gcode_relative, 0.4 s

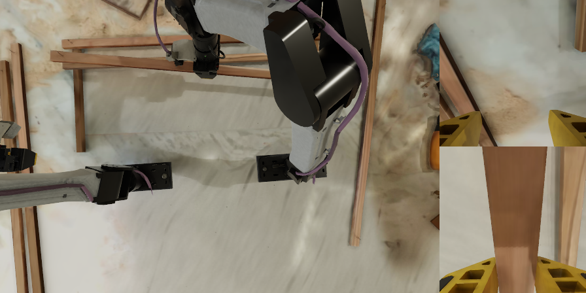R 319 0 118, -1 -1 -100, 99 -13 -1, 26. L 83 566 109, -3 -3 -100, -16 -99 3, 52. Camera 57 -1 674, 3 -3 -100, -7 -100 3

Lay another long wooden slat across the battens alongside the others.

T1 G91 G1 X1.6 Y18.1 Z-39.2 A-0.2 B0.3 C3.6 S0.0
T2 G91 G1 X-46.4 Y60.2 Z-32.9 A0.0 B0.0 C9.6 S53.1
